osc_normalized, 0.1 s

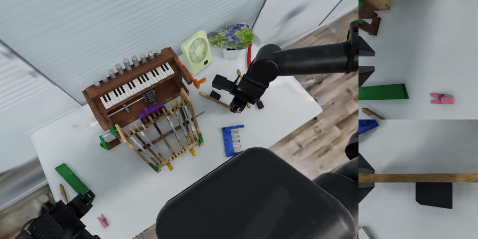R 302 -340 44, 0 0 -100, 50 -87 0, 12. L 285 310 152, 32 -12 -94, -15 97 -17, 15. Camera 163 28 848, 26 -16 -95, -52 -85 0

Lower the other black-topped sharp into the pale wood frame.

[-0.069, -0.038, 0.012, -0.002, -0.005, 0.001, 1.00, 0.000, 0.000, 0.000, 0.000, 0.000, 0.000, 0.74]
